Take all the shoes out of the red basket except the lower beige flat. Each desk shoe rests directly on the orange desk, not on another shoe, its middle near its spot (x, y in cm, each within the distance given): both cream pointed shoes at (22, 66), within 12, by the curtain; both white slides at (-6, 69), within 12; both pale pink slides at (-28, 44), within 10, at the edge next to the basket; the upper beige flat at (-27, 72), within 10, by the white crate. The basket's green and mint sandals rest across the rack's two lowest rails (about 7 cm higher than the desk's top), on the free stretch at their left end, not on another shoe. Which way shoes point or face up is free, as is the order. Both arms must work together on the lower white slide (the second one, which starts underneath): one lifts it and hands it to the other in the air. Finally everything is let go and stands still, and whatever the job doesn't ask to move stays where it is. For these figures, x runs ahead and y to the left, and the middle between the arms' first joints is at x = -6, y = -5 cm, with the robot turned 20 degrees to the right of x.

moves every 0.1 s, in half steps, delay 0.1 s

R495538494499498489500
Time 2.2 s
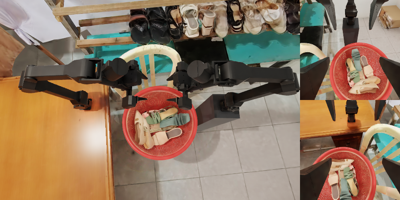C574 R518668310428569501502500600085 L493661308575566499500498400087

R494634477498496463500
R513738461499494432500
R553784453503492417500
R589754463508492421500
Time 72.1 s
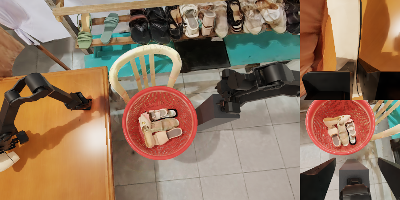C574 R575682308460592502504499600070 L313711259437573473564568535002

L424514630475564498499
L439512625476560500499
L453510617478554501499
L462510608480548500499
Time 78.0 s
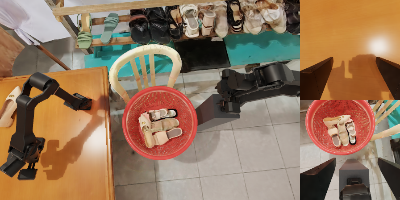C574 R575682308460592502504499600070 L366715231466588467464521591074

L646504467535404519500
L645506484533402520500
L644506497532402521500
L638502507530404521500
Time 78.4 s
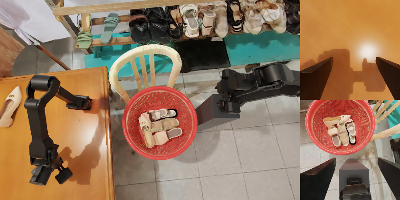C574 R575682308460592502504499600070 L394716227477592468413495548074

L632502518528406522500
L623502527525408521500
L615500535524410522500
L605498541521414521500
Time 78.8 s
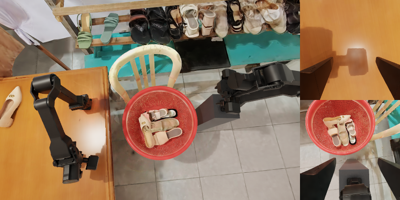C574 R575682308460592502504499600070 L415716231483594471402480492074

L594500547518418520500
L584498547516422519500
L573498548514430520500
L563498546513436518500
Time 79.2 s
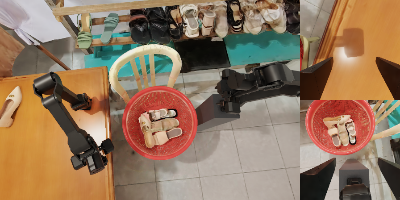C574 R575682308460592502504499600070 L433716240485595474425472440074

L553498544509442515500
L545498539509450514500
L537498536508458512500
L526498528506466508500
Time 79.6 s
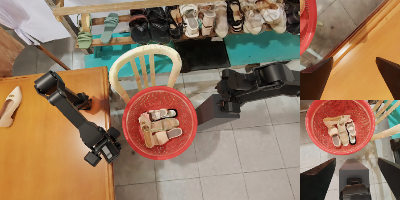C574 R575682308460592502504499600070 L443715248485596475454471416074

L520498519505476506500
L511498510502486504500
L504500505
hold
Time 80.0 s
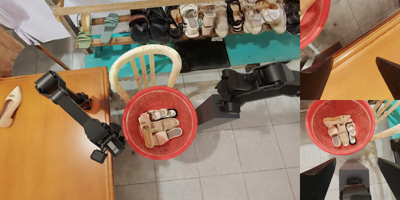C574 R575682308460592502504499600070 L446715250485596475464472411074

hold
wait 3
L504500498501498502500
L512502497502490504500
L523504494503482507500
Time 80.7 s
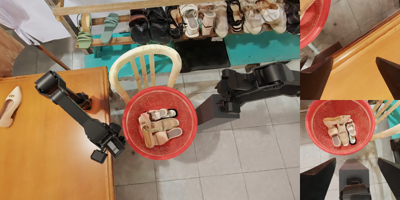C574 R575682308460592502504499600070 L446715250485596475467472410074

L536508492507472510500
L546514490509464514500
L557518489510454517500
L566526489514448520500
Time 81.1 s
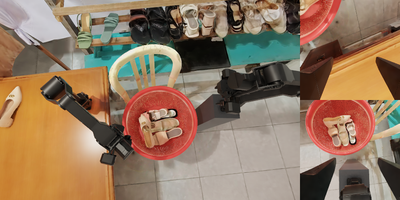C574 R575682308460592502504499600070 L456718248482596477492475403074

L573532490515442522500
L578542497515438524500
L585552502515432524500
L587560508518430525500
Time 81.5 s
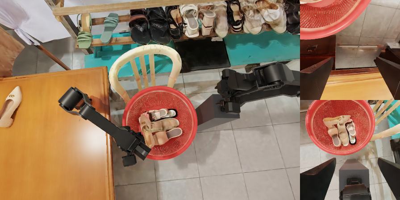C574 R575682308460592502504499600070 L472727248477595479537489408074

L586568515519428526500
L585574522519428526500
L580582529519426526500
L571588535521426526500
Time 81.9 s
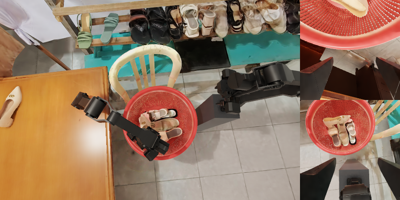C574 R575682308460592502504499600070 L489742253471593479577510437074

L563592541521430526500
L554592545519432526500
L546590547518436525500
L537586547517440523500
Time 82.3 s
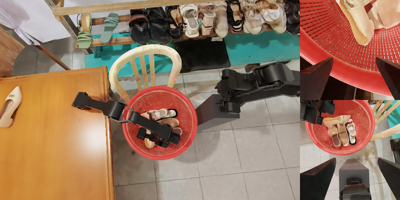C574 R575682308460592502504499600070 L501763265464590477593534488074

L529580544516446521500
L519572542516452519500
L513562538514460516500
L508550532510468513500
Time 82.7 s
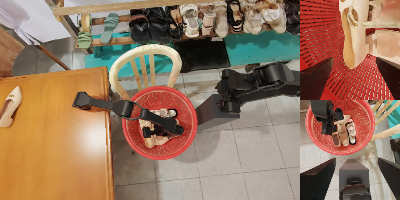C574 R575682308460592502504499600070 L503777273461588474587545521074

L504538522509476509500
L501522513505486506500
L501510506
hold
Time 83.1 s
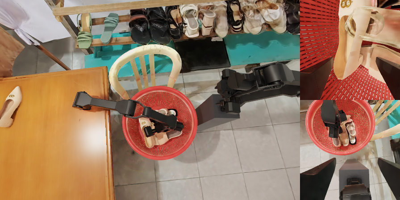C574 R575682308460592502504499600070 L503781275460588474583547530074

hold
hold
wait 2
L497512497498502501467
L492522497498502501467
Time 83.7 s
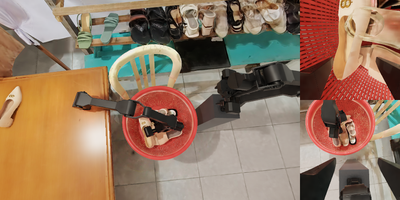C574 R575682308460592502504499600070 L503782275459587474583547529051

L494522496498502501480
L494522496
L492524497499500503500
L493522499
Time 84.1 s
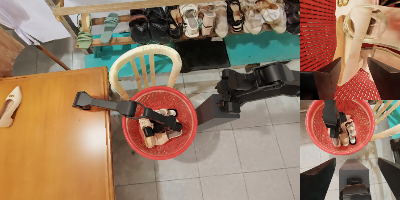C574 R575682308460592502504499600070 L502787275458587473583548529042

L492522497499502503500
L494524496
L494520496496502502500
L491522495
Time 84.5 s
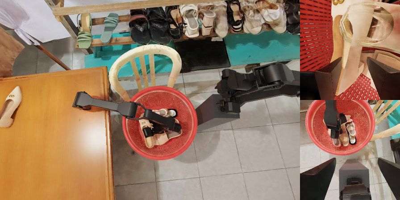C574 R575682308460592502504499600070 L500791274457586473582550527042

L490524492
L488526492
L487526491
L490520493
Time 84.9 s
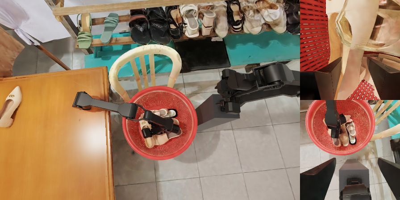C574 R575682308460592502504499600070 L498796273457586472583550526042

L494510496
hold
L490498498500500500482
L480496496501500502482
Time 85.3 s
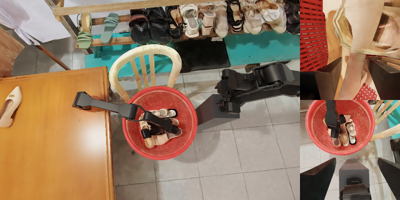C574 R575682308460592502504499600070 L497797272457586472583550526030

L480496494500498500480
L480496494500498500491
L489496496500500500483
L497498499500500500492
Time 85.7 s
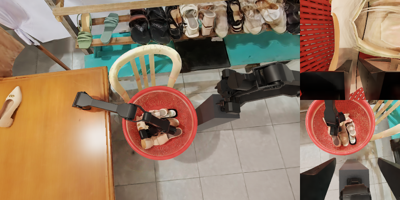C574 R575682308460592502504499600070 L494796271457586472582550526006

L498500501500500500494
L500500500500500500495
hold
hold
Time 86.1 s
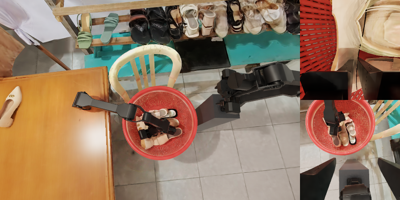C574 R575682308460592502504499600070 L493795271457586472582550526004

L501490502
L503478505
L505470506
L507468506
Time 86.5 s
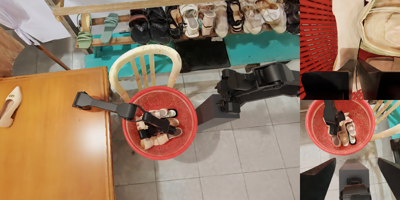C574 R575682308460592502504499600070 L493792272456585472582551526002

L509466505
L510468507
L503470507
L505470506
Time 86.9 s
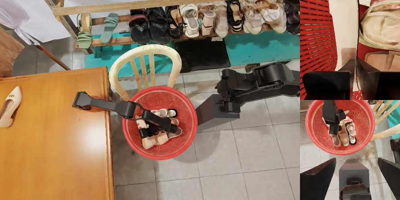C574 R575682308460592502504499600070 L495787273457586472582550527002

L503482503
L501492502
hold
hold
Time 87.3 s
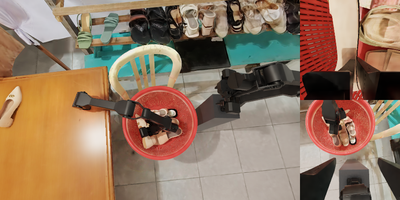C574 R575682308460592502504499600070 L495784274457586472582550527002

hold
hold
L501494502
L503474503497506497499
L502450508493514494499
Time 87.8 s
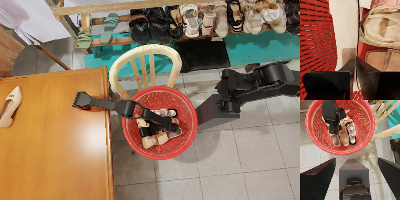C574 R575682308460592502504499600070 L495781274457586472583550524002

L498426514491520491499
L492406517488526488499
L484392523485530487499
L475384527485534487499
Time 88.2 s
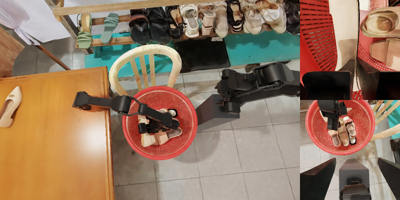C574 R575682308460592502504499600070 L495765277459587472589545507002

L465380529484538485499
L453378533482540484499
L443384533482540484499
L435392535483538483499
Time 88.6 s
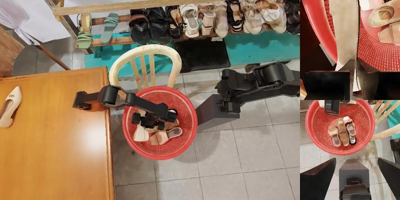C574 R575682308460592502504499600070 L485737283461588471591532474002

L427404532484538485499
L426416530486538484499
L426430526487534486499
L433444522488530488499
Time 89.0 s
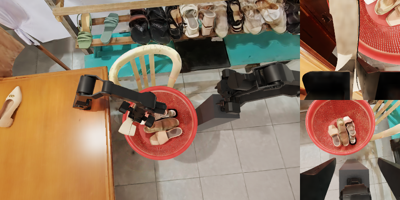C574 R575682308460592502504499600070 L471721288463589472584519449002

L442460518491524491499
L458472513495518494499
L473486508497510497499
L490494502
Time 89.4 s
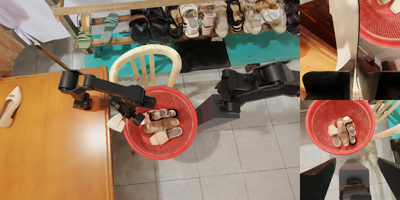C574 R575682308460592502504499600070 L464716290464589472579513440002

hold
hold
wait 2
L498500496499504498499
L498498490497510495499
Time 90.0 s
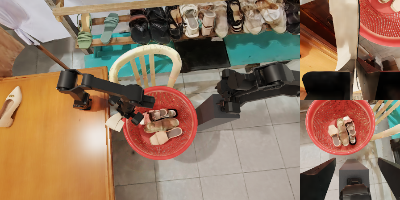C574 R575682308460592502504499600070 L464715290464589472578512439002

L496496482495520489499
L497492470492530484499
L492488460491540480499
L489486452489548476499
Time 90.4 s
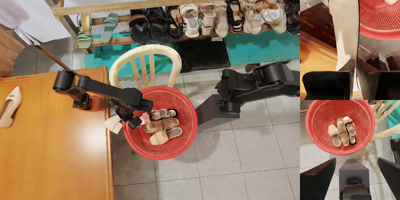C574 R575682308460592502504499600070 L463714284468591474566502425002

L482482442487556471499
L477480436484564470499
L472476431482572466499
L464474426480578463499
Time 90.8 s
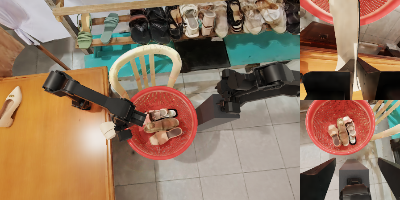C574 R575682308460592502504499600070 L457708269478594476519480404002

L453470423477584460499
L444466422476588458499
L434462425473592457499
L425460429471594456499
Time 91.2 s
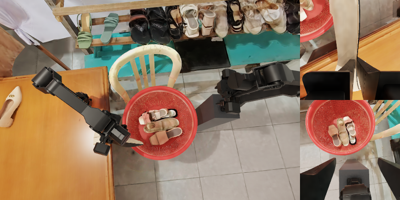C574 R575682308460592502504499600070 L444701254488594469453467418002

L415456431470596454499
L405454438468596455499
L398450446466596454499
L392450458464596455499
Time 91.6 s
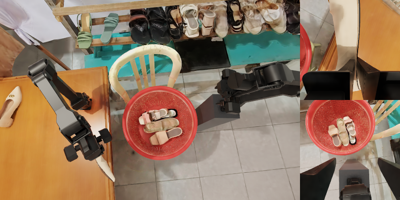C574 R575682308460592502504499600070 L426693243491589456409474467002

L388446468460594457499
L385446481458590458499
L386446491456586458499
L387446504455582461499
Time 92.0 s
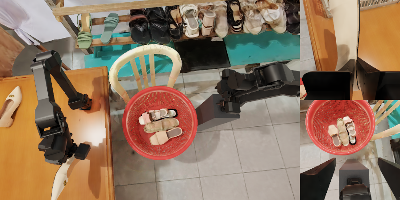C574 R575682308460592502504499600070 L400682240480576439409507540001

L392446515455578464499
L400448522454572466499
L408452530453566471499
L418454536455560475499
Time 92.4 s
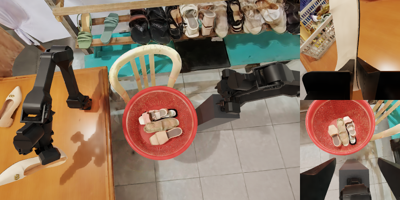C574 R575682308460592502504499600070 L381673246462562431443543570001

L426458541459554477499
L437462540461546483499
L447468538465540486499
L461472534470532488499
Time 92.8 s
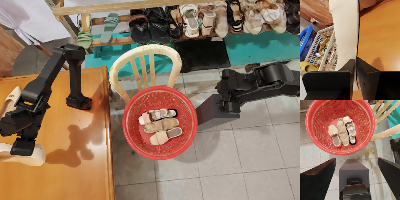C574 R575682308460592502504499600070 L371667253447550432469564571001

L470476530476526491499
L477484522482518495499
L486490513490510498499
L495494504495504498499
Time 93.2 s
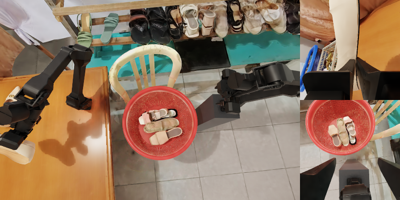C574 R575682308460592502504499600070 L366664258440544434483574565001

hold
hold
hold
hold
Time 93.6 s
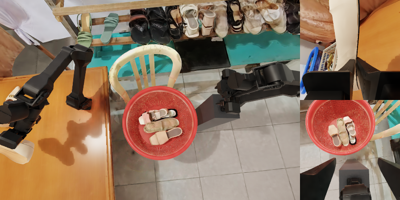C574 R575682308460592502504499600070 L366664258440544434483575565001

L493504499499504498499
L476516500497514493499
L451534503491528485499
L425552509486542475499
L406566521480554472499
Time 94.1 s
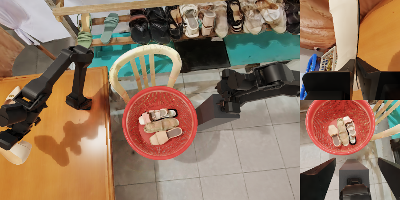C574 R575682308460592502504499600070 L356671259431547445507580560001

L394578538475564470499
L390590558470570470499
L393598578468574469499
L404602597467576471499
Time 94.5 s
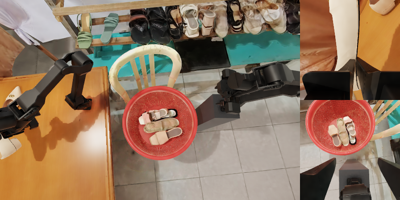C574 R575682308460592502504499600070 L338687269422554469543583535001

L419600610465576477499
L438594613466572483499
L456586609470566488499
L473570594475554489499
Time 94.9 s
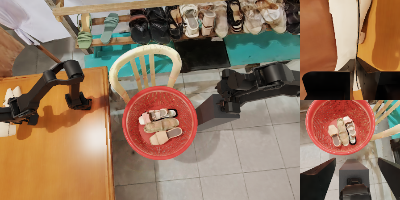C574 R575682308460592502504499600070 L325707292421561500560578483001

L487554572481540493499
L495532542488524497499
L500514515495510498499
L500504504
